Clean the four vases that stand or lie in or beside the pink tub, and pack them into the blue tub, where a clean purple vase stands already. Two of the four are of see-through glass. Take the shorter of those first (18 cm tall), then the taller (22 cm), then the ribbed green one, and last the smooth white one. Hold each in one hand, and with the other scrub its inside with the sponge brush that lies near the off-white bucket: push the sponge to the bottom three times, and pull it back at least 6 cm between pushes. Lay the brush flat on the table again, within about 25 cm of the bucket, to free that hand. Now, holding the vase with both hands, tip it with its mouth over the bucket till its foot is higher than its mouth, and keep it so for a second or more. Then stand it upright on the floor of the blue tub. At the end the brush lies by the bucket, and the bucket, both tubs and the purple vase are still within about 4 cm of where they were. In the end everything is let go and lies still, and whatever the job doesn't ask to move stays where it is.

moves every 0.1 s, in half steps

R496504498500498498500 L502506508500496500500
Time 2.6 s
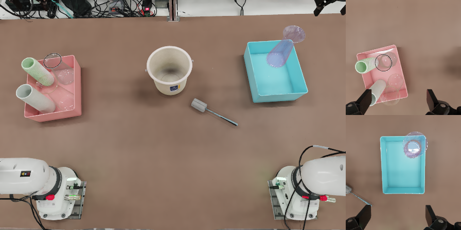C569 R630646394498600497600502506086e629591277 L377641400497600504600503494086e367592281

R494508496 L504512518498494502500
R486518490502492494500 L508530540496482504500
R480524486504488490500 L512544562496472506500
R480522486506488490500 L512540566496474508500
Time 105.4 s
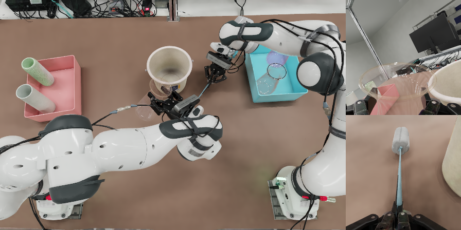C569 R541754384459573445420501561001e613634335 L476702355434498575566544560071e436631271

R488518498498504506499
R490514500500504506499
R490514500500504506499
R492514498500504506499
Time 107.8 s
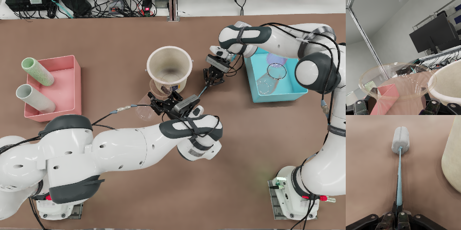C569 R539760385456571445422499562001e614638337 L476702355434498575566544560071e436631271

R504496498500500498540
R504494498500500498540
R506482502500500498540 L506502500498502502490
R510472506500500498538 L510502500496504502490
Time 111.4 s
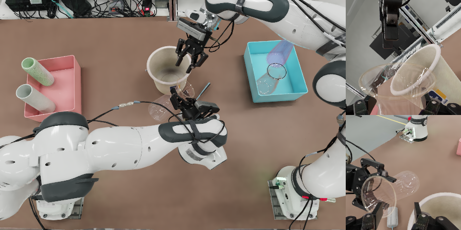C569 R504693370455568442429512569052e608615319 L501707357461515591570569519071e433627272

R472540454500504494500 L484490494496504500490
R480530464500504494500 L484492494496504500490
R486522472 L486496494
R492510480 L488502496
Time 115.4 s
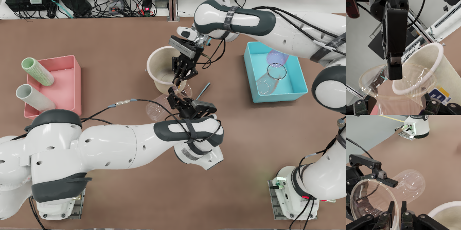C569 R499702361457570443430514570012e605614316 L498706357462517591570569516071e431624272

R498500504500500502488 L504500498
R496500506 L506498494
R498500506 L506500494
R498500506 L506500494
R498500506 L506500494
R498500506 L506500494
R498500506 L506500494
R498500506 L506500494
R494498510502500506497 L504496498500502504490
R492494514500500510497 L500492502498502508490
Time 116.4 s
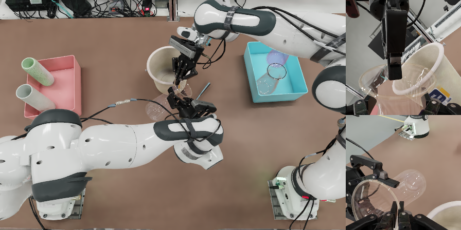C569 R499702361456569443431515571004e605614316 L498706357462517591570570516071e431624272

R488488522500502518497 L494486510498504516490
R484480530498502526497 L488480520496504522490
R476474542498504536497 L482472530496506532490
R470470550496506542497 L474468538494506538490
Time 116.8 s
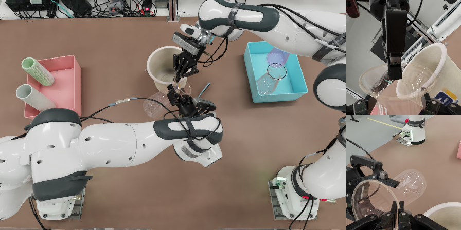C569 R498700363451565443431510571004e606614317 L497704360462514591564575516071e431624272

R464466556494506548497 L466464544492508546490
R458464558494506552497 L462462546490508550490
R456462562492506556497 L458460548488508552490
R454462564492506556497 L456460552488508554490
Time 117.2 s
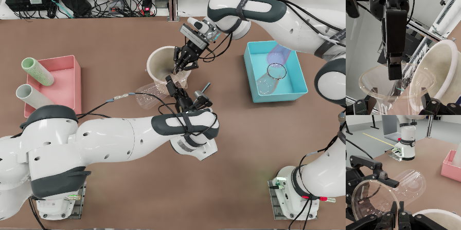C569 R496696370436552444432496574004e610616320 L494699366462507592547587512071e429623274

R454464566492506558497 L456462554488508554490
R456466568492506558497 L458464556486508554490
R458468568492504558497 L462466556486508554490
R460468568492504560497 L464466556486508554490
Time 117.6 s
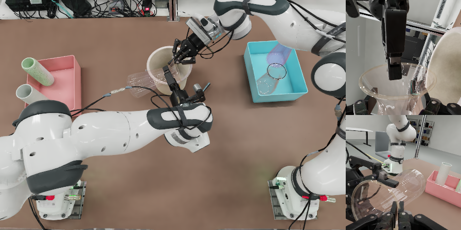C569 R492692379422530446439481577004e613624328 L489694375464500593521598508071e427620276

R460470568492504560497 L466468556486508556490
R462472566492504558497 L468470554486508554490
R468478552494504546497 L476476538488506540490
R472480546494504542497 L478478534488506538490
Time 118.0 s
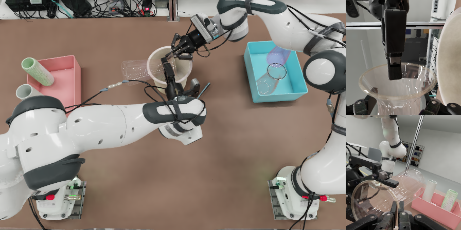C569 R489690386416510447447471579004e614635335 L485692383467496594499600504071e425618278

R474478542496504538497 L482480530490506534490
R476476542496504538497 L484478530490506532490
R480480536498502530497 L488482524492504526490
R482482532498502528497 L490484522492504524490
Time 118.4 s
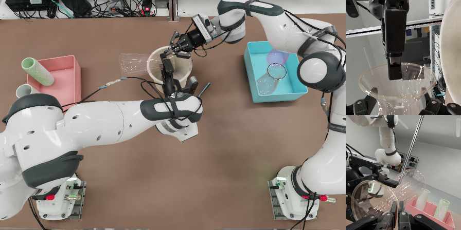C569 R487689390415498448452466581004e614643339 L483690387469493595486599502071e424617279

R484482532498502528497 L492484520492504522490
R484482532498504528497 L492486520492504522490
R484484528498504526497 L492486518492504520490
R484486528498504524497 L492488516492504520490
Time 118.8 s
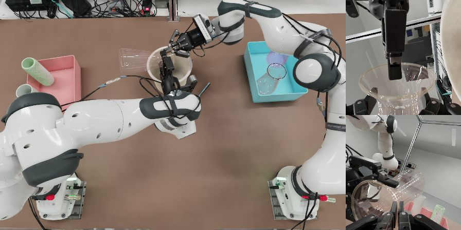C569 R487689392415492448455463581004e614648341 L482689389470492595479598502071e424617280

R484484528498504524497 L492488516492504518490
R484484524498504520497 L492488512492504516490
R484486520498502516497 L494490508492504512490
R486486516498502512497 L494492504492502508490
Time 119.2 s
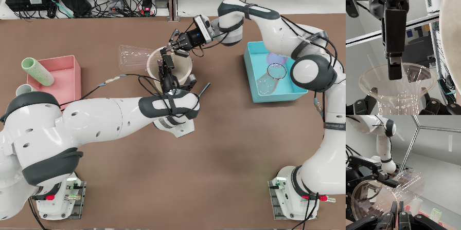C569 R487689394415487449457461582004e614652342 L482689391471491595474597501071e423617280

R486486514500502510497 L496492502494502506490
R486486514500502510497 L496492502494502506490
R488486514500502510497 L496492502494502506490
R488486512500502510497 L496492502494502506490
R488486512500502510497 L496492502494502506490
R488486512500502510497 L496492500494502506490
R488488512500502510497 L496494500494502506490
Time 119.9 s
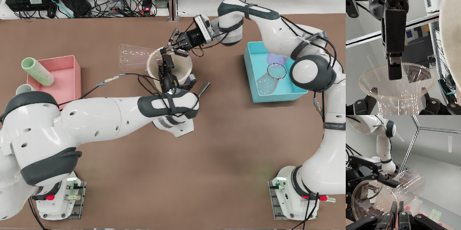C569 R486688394415486449458461582004e613652342 L482688391472492596473596500071e423616280

R486490512500502510497 L496494500494502504490
R488492512500502508497
R490494512500502506497
R492494512500502506497
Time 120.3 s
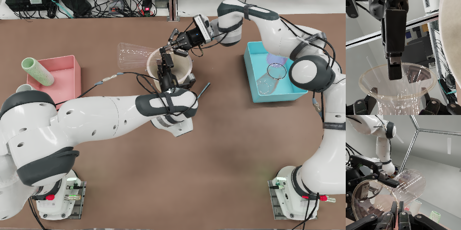C569 R486688394415484449458461582004e613653342 L481688391472493596472596499071e422615280

R492494510
R492494510
R492494510
R492494512
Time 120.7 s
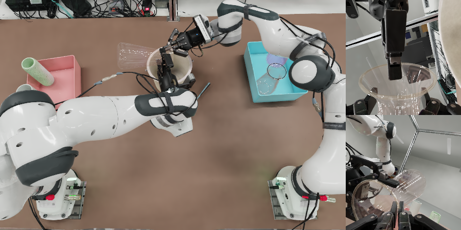C569 R486688394415484449458461582004e613653342 L481688391472493596472596499071e421615280

R492494512
R494496512
R494496510 L502504498
R494496510 L502502498
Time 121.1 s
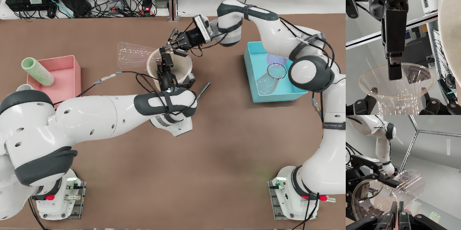C569 R486688395415483449459461582004e613654342 L481687391473494596471596498071e421614280

R494496510 L502502498
R494496510 L504502498
R494494508 L504502498
R494494508 L504502496
R494494508 L504502496
R494496508 L504502496
R494496508 L504502496
R494496508 L504502496
R494496508 L504502496
R494494508504502500497 L504500496502500496490
R496492506504502496497 L504500496504500492490
R496486504506504490497 L504496494506502486490
R496482502510504482497 L506494492508502478490
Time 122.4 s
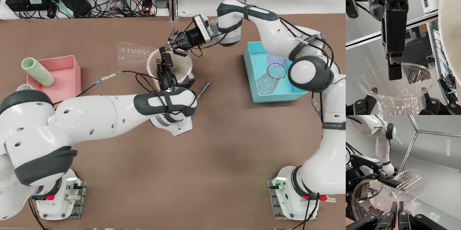C569 R485687395415483449459461582004e613654342 L481687391472494596471596498071e421614280

R496476500512506470497 L506488490512504468490
R498474496516506460496 L508486486514506460490
R500470490518508452496 L512484480518508452490
R504470486518510446496 L516482478520508448490
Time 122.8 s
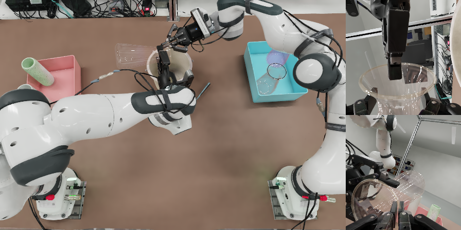C569 R485683395413497450455462581004e613645339 L480684392472493596487599504071e419613280

R506470484520510442496 L520482474520508446490
R508470482520510442496 L522482472522508446490
R510470480520510440496 L524482472522508446490
R510472482520510442496 L524482472522510448490
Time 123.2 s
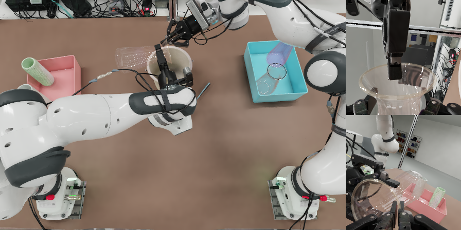C569 R485679394414520453449466579004e612632333 L481681391473492596510599511071e418612279

R510472482520510442496 L526482474522510448490
R512472484520512442496 L526480476522510448490
R512472486520512442496 L528480478522510448490
R514472486520512444496 L530478478522510450490
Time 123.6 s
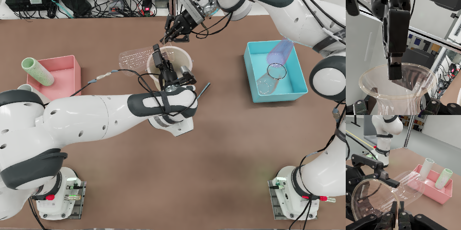C569 R485673392423548459443474578004e609620324 L482677389474490596538590520071e417611278

R516470488520512444496 L532476480522510450490
R516470492520512446496 L534474484522508452490
R516468496520510448496 L534472486520508452490
R518468498520510448496 L534470488520508454490
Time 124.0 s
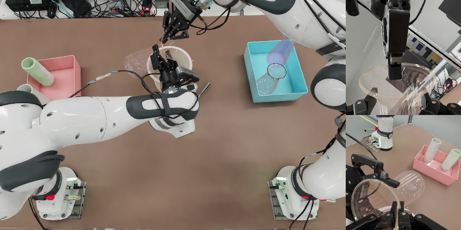C569 R486669389436569467440481578004e605615317 L484673387474488596559576526071e417610277

R520470500518508454496 L536472490518506458490
R520474502516508458496 L536474494518506464490
R520480506514508466496 L534480496514504472490
R520488508512506472496 L532486498512504476490
